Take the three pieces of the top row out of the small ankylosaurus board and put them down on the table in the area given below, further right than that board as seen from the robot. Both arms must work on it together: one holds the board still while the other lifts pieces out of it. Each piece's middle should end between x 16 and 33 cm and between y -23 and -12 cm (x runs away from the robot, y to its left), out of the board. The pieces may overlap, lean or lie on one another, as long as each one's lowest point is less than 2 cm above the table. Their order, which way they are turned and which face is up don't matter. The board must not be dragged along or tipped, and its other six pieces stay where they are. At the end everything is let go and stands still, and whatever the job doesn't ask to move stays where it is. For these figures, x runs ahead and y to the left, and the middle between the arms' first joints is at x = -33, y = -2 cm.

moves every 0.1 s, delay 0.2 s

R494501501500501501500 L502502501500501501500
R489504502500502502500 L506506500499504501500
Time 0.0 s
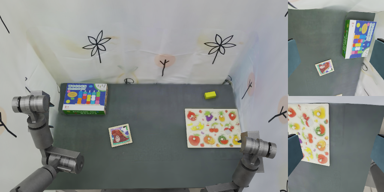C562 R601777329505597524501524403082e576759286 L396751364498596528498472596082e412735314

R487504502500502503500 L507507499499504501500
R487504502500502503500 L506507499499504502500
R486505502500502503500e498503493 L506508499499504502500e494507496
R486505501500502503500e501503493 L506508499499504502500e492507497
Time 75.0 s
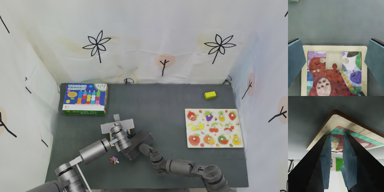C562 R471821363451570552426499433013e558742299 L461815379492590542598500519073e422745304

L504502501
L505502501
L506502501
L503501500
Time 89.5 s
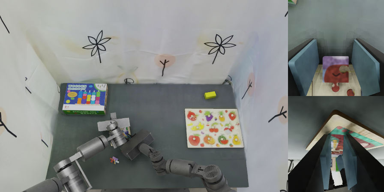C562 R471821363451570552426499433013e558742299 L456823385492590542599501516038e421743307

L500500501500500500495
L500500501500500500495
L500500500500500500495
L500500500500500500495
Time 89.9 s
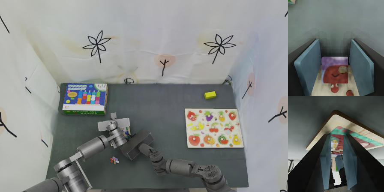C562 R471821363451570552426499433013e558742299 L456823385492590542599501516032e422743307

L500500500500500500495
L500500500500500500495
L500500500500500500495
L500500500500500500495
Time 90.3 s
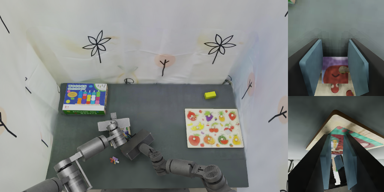C562 R471821363451570552426499433013e558742299 L456823385492590542599501516028e422743307

L500500500500500500508
L500499500
L500498500
L500497500
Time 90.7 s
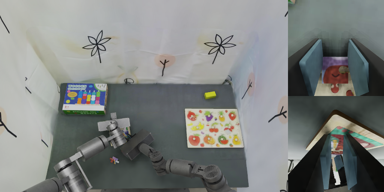C562 R471821363451570552426499433013e558742299 L456823385492590542599501516028e422743307

L500496500
L500495500
L500494500
L500493500
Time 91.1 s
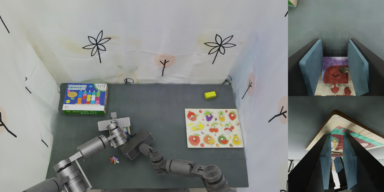C562 R471821363451570552426499433013e558742299 L457821385493590542599501516028e421743307

L500496500
hold
hold
hold
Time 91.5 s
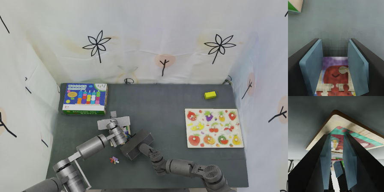C562 R471821363451570552426499433013e558742299 L457819385493590542599501516028e421743307

L497497499
L495495498
L494494495500501499500
L493492493500503499500
L494495495
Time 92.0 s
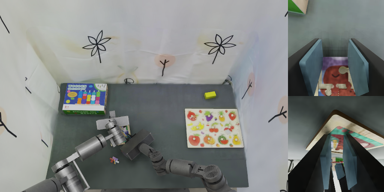C562 R471821363451570552426499433013e558742299 L455817385493590543599500515028e418744307

L496497493500502500500
L496495489500503500500
L495495488500504500500
L497498492
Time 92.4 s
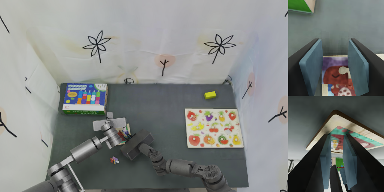C562 R471821363451570552426499433013e558742299 L453815382495590543599500512028e413748304

L498499492500503500500
L498497488500504500500
L498497486500505500500
L499498487500505500500
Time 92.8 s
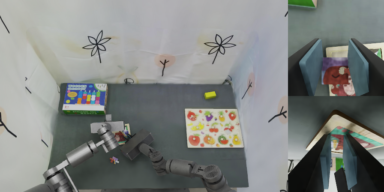C562 R471821363451570552426499433013e558742299 L452813377497590543600500507028e409751302

L499498487500505500500
L499499486500505500500
L499499486500505500500e498511485
L499499487500505500500e500511484
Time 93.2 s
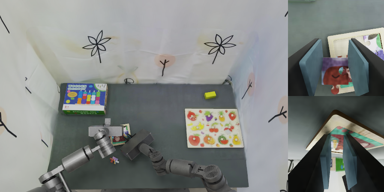C562 R471821363451570552426499433013e558742299 L451812372500590543600500499028e405755298

L501500486500504499500
L501500486500505500500
L501501485499505500500
L501500487500505500500e500508486
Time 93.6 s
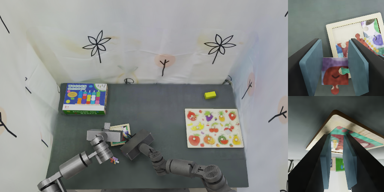C562 R471821363451570552426499433013e558742299 L451812366504590543600500492028e403758292

L501500487500505500500e501509484
L502502485499504500500
L501502486500505500500
L501501487500505500500
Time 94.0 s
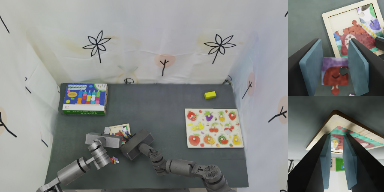C562 R471821363451570552426499433013e558742299 L452812360507590542599500484028e401761287

L501502487500505500500e502507485
L503502486500505500500e504508482
L504503485499504499500
L503503487500505500500
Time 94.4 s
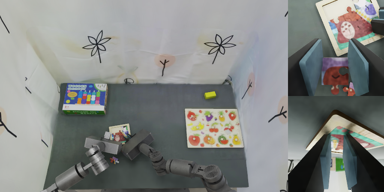C562 R471821363451570552426499433013e558742299 L452812354510590542597501477028e400764283

L502504487500505500500
L503504487500505500500e503506483
L503504487500505500500e506506481
L503504489499503499500
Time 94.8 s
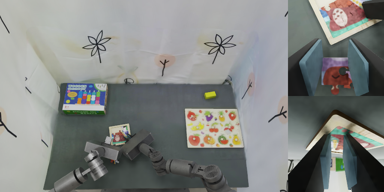C562 R471821363451570552426499433013e558742299 L453814349513590541595501470028e399765278

L503504491500503500500
L504504491500503500500
L504505491500503500500
L503504492500503500500e506503487
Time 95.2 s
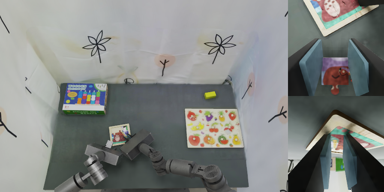C562 R471821363451570552426499433013e558742299 L455815345515590540594500465028e400767273

L503504493500503500500e508503487
L504505494
L503505495500501500500
L502504496499502500500
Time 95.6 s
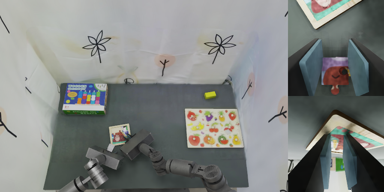C562 R471821363451570552426499433013e558742299 L456817341517590540592500461028e401768269

L502503496
L502503498e506501492
L503504498500501500500e507501492
L503504498
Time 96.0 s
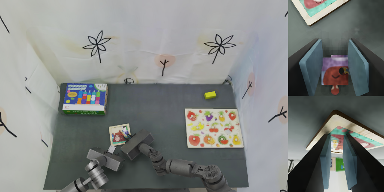C562 R471821363451570552426499433013e558742299 L457818340518590539591500459028e401769268

L502503499
L501503499
L501503499
L501502499500501500500
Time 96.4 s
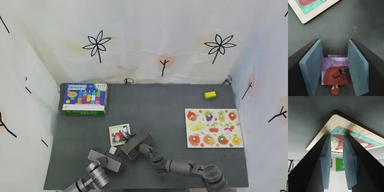C562 R471821363451570552426499433013e558742299 L458820339518590539591500458028e403769266

L501502499
L501502500
L501502500
L501502500
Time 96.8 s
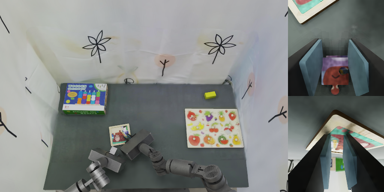C562 R471821363451570552426499433013e558742299 L459821339518590539591500458028e403769266

L501502499e504501496
L501502499e504501496
L502502500
L501501500
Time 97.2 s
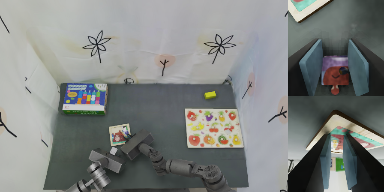C562 R471821363451570552426499433013e558742299 L459822339518590539590500457028e404769265

L500502500
hold
hold
L500501500
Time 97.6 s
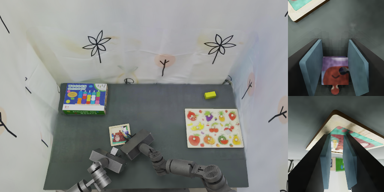C562 R471821363451570552426499433013e558742299 L459823339518590539590500457028e404769265

L500501500500500500514
L500500500500500500512
hold
hold
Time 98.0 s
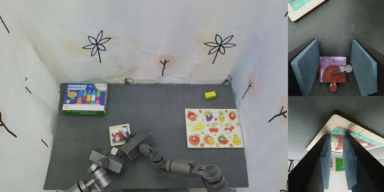C562 R471821363451570552426499433013e558742299 L460823339519590539590500457038e404769265

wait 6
L500497500
L500493500
L496491500
L492490501
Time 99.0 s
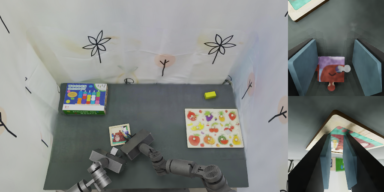C562 R471821363451570552426499433013e558742299 L459822339518590539590500457040e404769265

L492489501500499500500
L495493501
L497494504501498500500
L494491506501497500500
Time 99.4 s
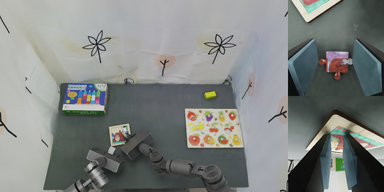C562 R471821363451570552426499433013e558742299 L457818339518590539591500458040e403769265

L494490507500497500500
L495491506
L498492508500496500500
L498493511500494500500
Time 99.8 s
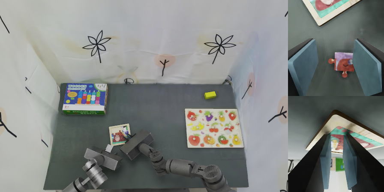C562 R471821363451570552426499433013e558742299 L454815341516590539592501461040e404769266

L499492513500495499500
L499493511500496500500
L500495512500495500485e500496514
L501496513500494500485e500496516
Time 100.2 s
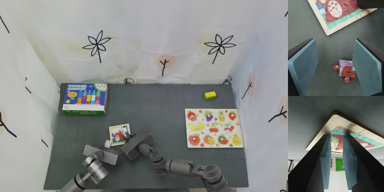C562 R471821363451570552426499433013e558742299 L453812345514590540595500468040e406768270

L501495514501495501493
L502496514501495500500
L502497512500495500500
L502498512500495500488e501494515
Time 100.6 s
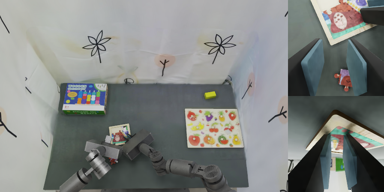C562 R471821363451570552426499433013e558742299 L453810350511590541597500475026e407766274

L504498513500495500488e499494517
L503498514500495500495
L504498514500495500500
L503499512500495500500
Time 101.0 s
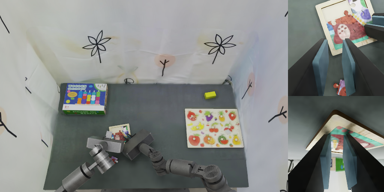C562 R471821363451570552426499433013e558742299 L454809356507591542599501484015e409764281

L504499512500495500493e501493515
L505501513500495500493e500491518
L505500514501495500500
L504501513500495500500
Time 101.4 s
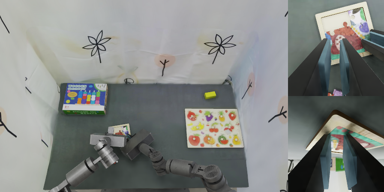C562 R471821363451570552426499433013e558742299 L456809361504591542600500491008e412761286

L504500509500497500500
L504501509500496500494e501492513
L505503511500495500494e501490516
L505502514501496501500
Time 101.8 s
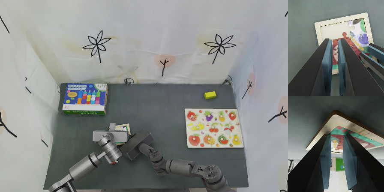C562 R471821363451570552426499433013e558742299 L458810366501591542600500498003e415758290

L505501512500496501500
L506502511500496500500
L507504511500496500500
L506505510500496500500e505488514
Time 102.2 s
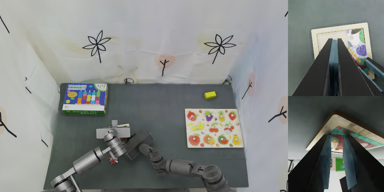C562 R471821363451570552426499433013e558742299 L460812370497591542600501504000e417754296

L505503508500497500500e500490512
L504504508500497500500
L506506509501497500500
L507507509500497500500
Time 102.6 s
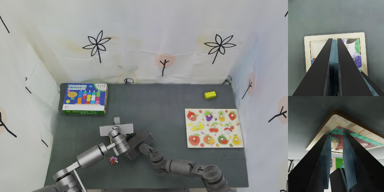C562 R471821363451570552426499433013e558742299 L462813374496591542600501509000e420750300

L507508507500497500500
L507508506
L506509505500498500500
L505508504e509488508
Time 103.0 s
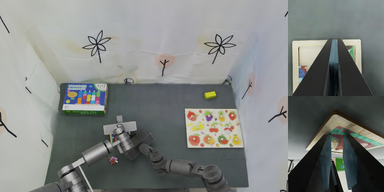C562 R471821363451570552426499433013e558742299 L465816378494590542599500514000e425746302

L505509502e506488509
L502505502
L500502501
L500503500
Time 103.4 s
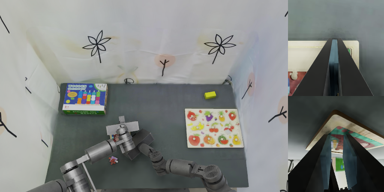C562 R471821363451570552426499433013e558742299 L467821379493591542599500516000e428742305

L500503500
L500503500
L501502499
L500502499
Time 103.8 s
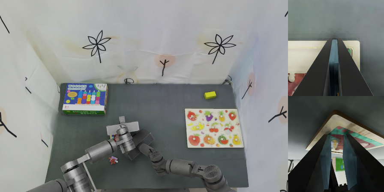C562 R471821363451570552426499433013e558742299 L467822379493591542599500516000e429741306

L498502499
L497501499
L495501499
L492501498
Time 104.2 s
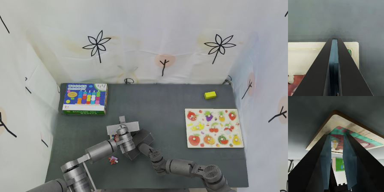C562 R471821363451570552426499433013e558742299 L468822380493590542599500516000e428741306

L495501499
L495501499
L494500499
L494500499
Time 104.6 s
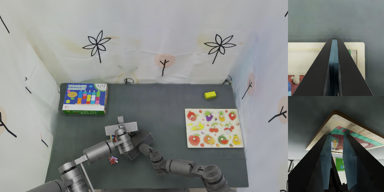C562 R471821363451570552426499433013e558742299 L466822379494590543599500516000e426743305

L497500499
L497501499
L496501499
L496500500
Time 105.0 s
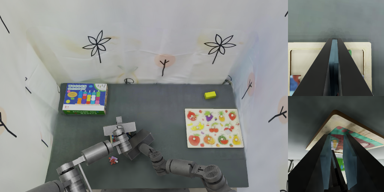C562 R471821363451570552426499433013e558742299 L464822379493590543599500516000e424745305

L497499500
L499498501
L500496502500500500514
L501494502500500500507
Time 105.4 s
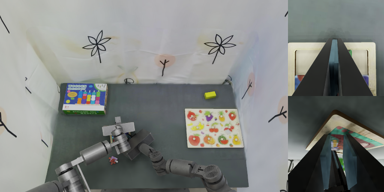C562 R471821363451570552426499433013e558742299 L462822379493590543599500516000e422745304

L500495503500500500513
L499496505500500500512
L499498504500500500523
L499499502500500500517
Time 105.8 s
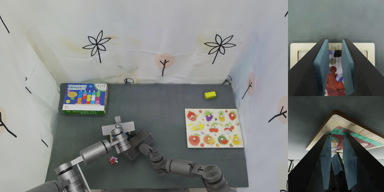C562 R471821363451570552426499433013e558742299 L462821379493590542599500516017e422745305

L500499501500500500506
hold
hold
hold
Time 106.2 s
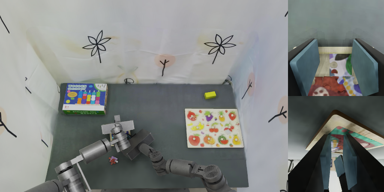C562 R471821363451570552426499433013e558742299 L462820380493590542599500516037e422744305

hold
L503502501
L507504502
L506502502
L502501501
L500503500
L500504500
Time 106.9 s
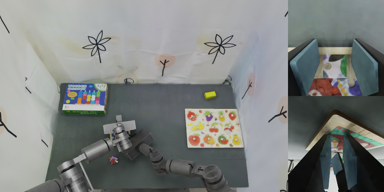C562 R471821363451570552426499433013e558742299 L464821381493591542599500516037e425742306

L500503500
L500502499
L500502499
hold
